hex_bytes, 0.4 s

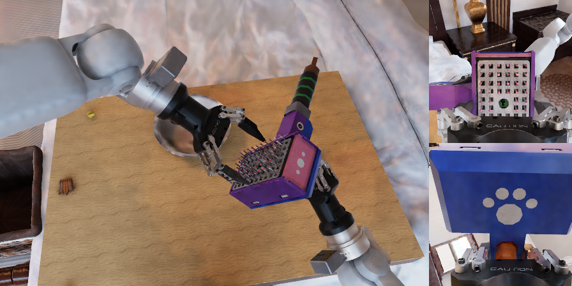R 148 563 355, -49 -47 74, 50 -84 -20, 42. L 74 531 293, 78 54 -31, -37 0 -93, 92. Camera 977, 0 85 53, 100 0 0

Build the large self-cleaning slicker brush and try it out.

800800800800800800B7E6F47C25C788473D7DE16E
